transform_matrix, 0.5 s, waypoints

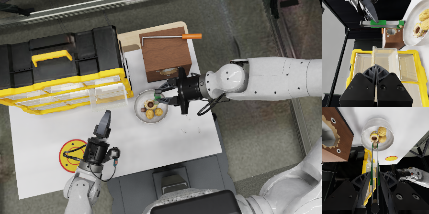R 356 -8 202, 14 81 -57, -99 16 -1, 21. L 334 170 186, 87 -49 8, 7 -5 -100, 0. Camera 155 31 1025, 19 -4 -98, -21 -98 0
right matrix: -0.086 -0.987 0.138 0.356 -0.564 0.162 0.809 -0.008 -0.821 -0.008 -0.571 0.202; gripper: 0.021
left matrix: -0.489 0.066 0.870 0.334 -0.872 -0.046 -0.486 0.170 0.008 -0.997 0.080 0.186; gripper: 0.000

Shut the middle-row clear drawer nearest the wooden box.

right matrix: -0.089 -0.987 0.135 0.355 -0.568 0.161 0.807 -0.010 -0.818 -0.005 -0.575 0.162; gripper: 0.000
left matrix: -0.489 0.077 0.869 0.398 -0.872 -0.049 -0.486 0.168 0.005 -0.996 0.091 0.191
